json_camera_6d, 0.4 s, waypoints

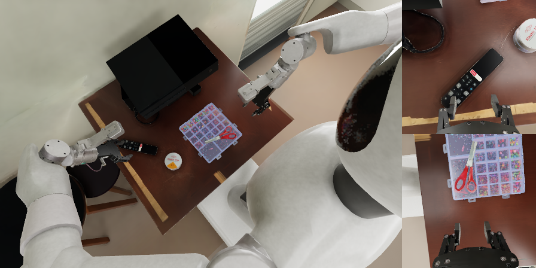R 184 -96 724, -30 50 81, -60 -76 25, 41. L -295 61 753, 41 -1 91, 58 78 -25, 59. Camera 800, 0 -30 -95
{"right": {"position": [0.184, -0.096, 0.724], "rotation": [-0.740, 0.416, -0.528, -0.604, -0.758, 0.248], "gripper": 0.041}, "left": {"position": [-0.295, 0.061, 0.753], "rotation": [0.705, -0.631, -0.324, 0.580, 0.776, -0.250], "gripper": 0.059}}

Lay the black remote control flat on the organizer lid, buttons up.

{"right": {"position": [0.204, -0.124, 0.708], "rotation": [-0.721, 0.428, -0.545, -0.621, -0.747, 0.235], "gripper": 0.042}, "left": {"position": [-0.295, 0.061, 0.752], "rotation": [0.704, -0.631, -0.325, 0.580, 0.775, -0.250], "gripper": 0.060}}
